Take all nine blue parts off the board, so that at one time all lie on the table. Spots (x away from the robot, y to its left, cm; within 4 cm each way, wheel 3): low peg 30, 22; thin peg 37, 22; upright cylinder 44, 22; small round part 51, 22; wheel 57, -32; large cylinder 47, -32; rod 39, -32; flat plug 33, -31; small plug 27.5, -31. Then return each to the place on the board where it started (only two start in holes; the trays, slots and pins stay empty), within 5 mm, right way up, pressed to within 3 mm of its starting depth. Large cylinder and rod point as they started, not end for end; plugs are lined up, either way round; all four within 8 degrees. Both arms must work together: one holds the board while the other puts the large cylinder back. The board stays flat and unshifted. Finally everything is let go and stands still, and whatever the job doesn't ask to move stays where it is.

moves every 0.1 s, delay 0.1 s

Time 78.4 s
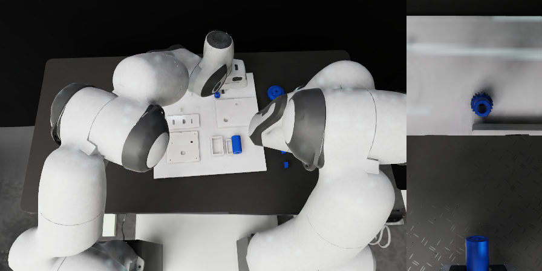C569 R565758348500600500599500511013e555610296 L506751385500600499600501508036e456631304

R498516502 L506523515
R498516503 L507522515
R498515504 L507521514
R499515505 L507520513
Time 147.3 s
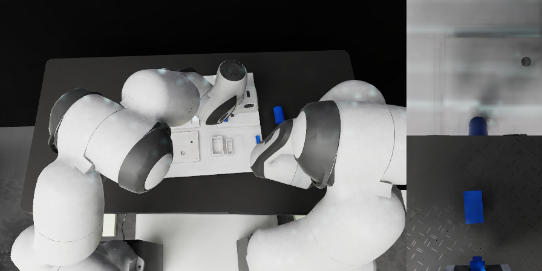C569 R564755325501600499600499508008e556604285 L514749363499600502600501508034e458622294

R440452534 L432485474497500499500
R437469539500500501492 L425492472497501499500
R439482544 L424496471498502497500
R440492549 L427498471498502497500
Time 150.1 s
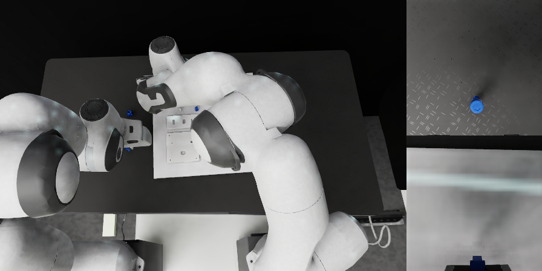C569 R466756386498600499599502511008e517633309 L430749333500600500600500508034e428602275

R506497507
R504499504 L501499502
R502500501 L500499503
L500499503
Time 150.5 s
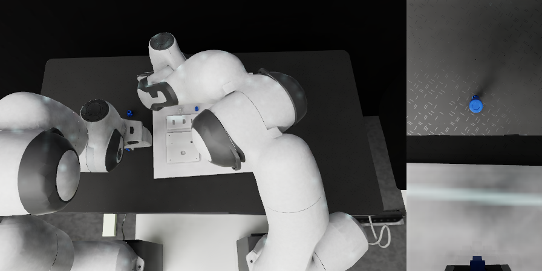C569 R467755388500600500599500511008e518633309 L430749333500600499600500508034e428602275

R499502499 L500499503
R499502499 L500499502
hold
hold
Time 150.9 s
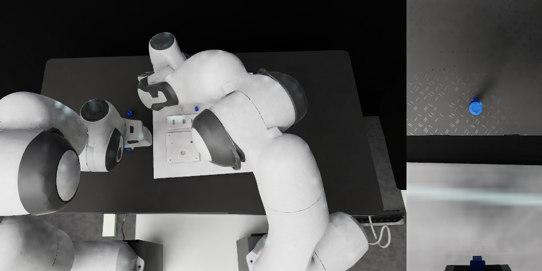C569 R467755388500600500599500511008e518633309 L430749333500600500600500508034e428603276

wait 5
R498505499 L499507504
R498509499 L499514507
R499509500 L499514507
R499510501 L499519508
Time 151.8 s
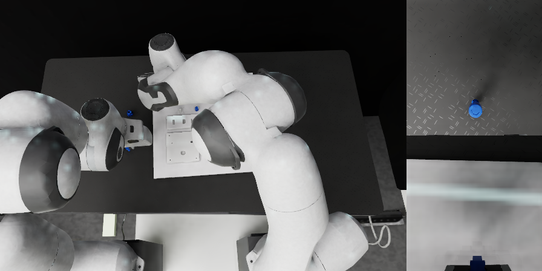C569 R467756388500600499599500511008e517634309 L430750334501600499600500508034e428603277

R499509502 L499520508
R499508502 L499519507
R499506502 L498515506
R499504502 L498513505
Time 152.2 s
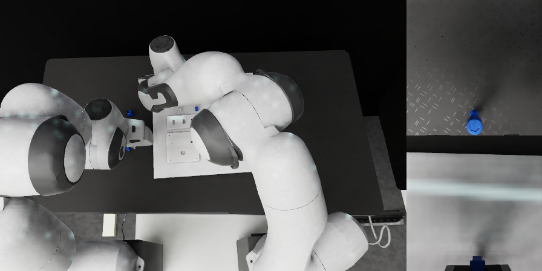C569 R467759387501600498599500511008e517635310 L430755335501600498600499508034e428606283

R499503502 L498511504
R499502502 L498511503
R499502502 L499511502
R499503502 L499511502
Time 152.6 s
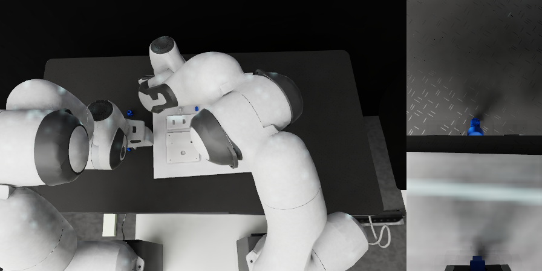C569 R467759388500600499599500511008e517636310 L430758336501600498600499508034e427608287

R499502501 L499509502
R500502501 L499506502
L499503503
L499502503
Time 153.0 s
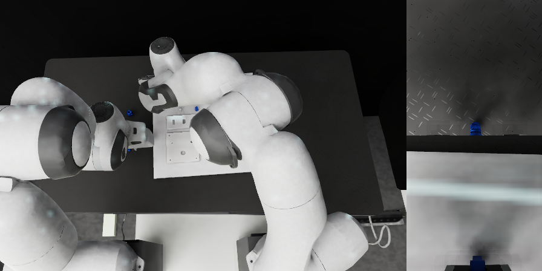C569 R467760388500600499599500511008e517636311 L430760336501600498600499508034e427610289

L499501503
hold
hold
hold
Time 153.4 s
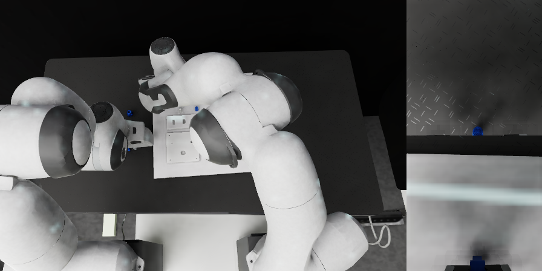C569 R467760388500600500599500511008e517636311 L429760337501600499600499509034e427610289

hold
hold
hold
hold
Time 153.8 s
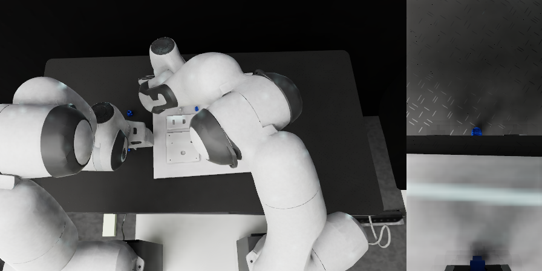C569 R467760388500600500599500511008e517636311 L430760337501600499600500508034e428610290

hold
R501500500500500500519 L499499499500500500466
R501500500500500500519 L500499499500500500466
R501500500500500500518 L500499499500500500482
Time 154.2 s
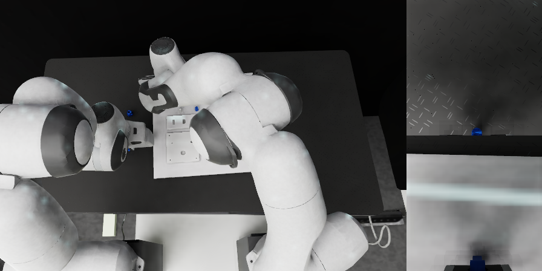C569 R467760388500600500599500511018e517636311 L430760337500600499600500507015e428610290

L500499499500500500489
L500499499500499500489
L500499499500499500489
hold
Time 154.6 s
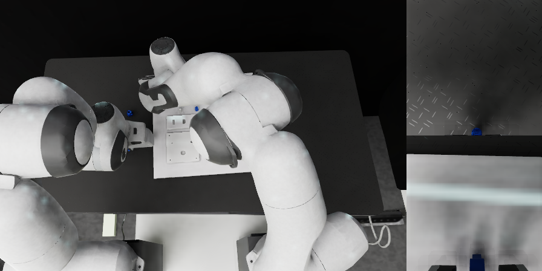C569 R467760388500600500599500511026e517636311 L430760337500600499600500507011e428610290

hold
R500493499
R500487499
R502473498
R504459497
R521453485 L500493499
R539451471 L500486499
R559461456497499499505 L502472500
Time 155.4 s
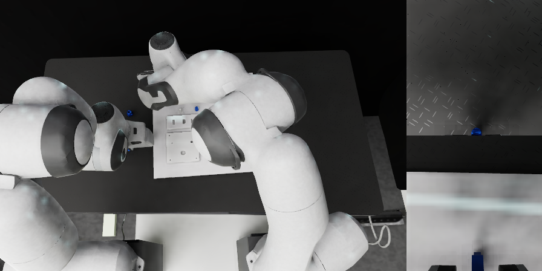C569 R469752389499600502600501510026e520630307 L430760337500600499600500508011e428609288

R571469447497498499505 L504458501
R575479442 L519446505
R575485441 L534438508499500501490
R573489441 L554445513
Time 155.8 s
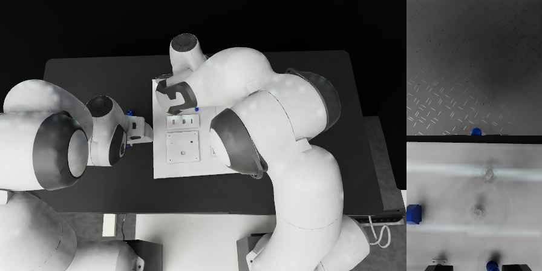C569 R486747380501600500599499510030e527619301 L431753339500600499600500508011e428606283

R572490442 L568455518
R571489443 L575471523498501501490
R570489444500498501500 L577484526497501501490
R569488445 L576494528497501502490
